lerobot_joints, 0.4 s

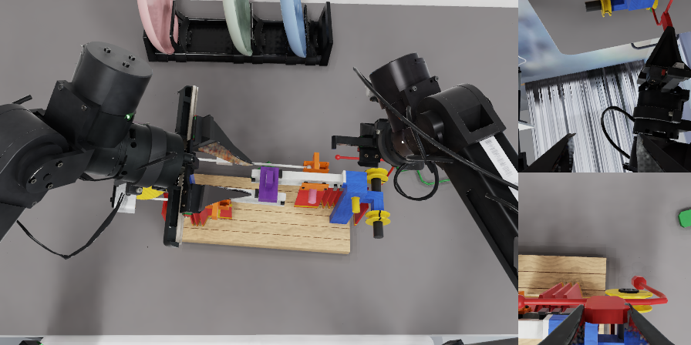R joints 22 86 91 -72 6 23, 322 -201 225, 36 0 -93, -4 -100 -2, 21. L joints -38 82 101 -63 38 -135, 213 6 365, 6 -82 -56, 98 -5 19, 32. Camera -5 9 853, 42 -4 -91, 0 -100 4
{"right_j1.pos": 21.7, "right_j2.pos": 85.8, "right_j3.pos": 91.4, "right_j4.pos": -72.5, "right_j5.pos": 5.8, "right_j6.pos": 23.4, "right_grip.pos": 25, "left_j1.pos": -38.4, "left_j2.pos": 81.7, "left_j3.pos": 100.8, "left_j4.pos": -62.9, "left_j5.pos": 38.4, "left_j6.pos": -134.7, "left_grip.pos": 37}

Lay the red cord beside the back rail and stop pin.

{"right_j1.pos": 21.7, "right_j2.pos": 83.2, "right_j3.pos": 87.6, "right_j4.pos": -71.0, "right_j5.pos": 7.4, "right_j6.pos": 24.1, "right_grip.pos": 0, "left_j1.pos": -38.4, "left_j2.pos": 81.7, "left_j3.pos": 100.8, "left_j4.pos": -62.9, "left_j5.pos": 38.4, "left_j6.pos": -134.7, "left_grip.pos": 37}
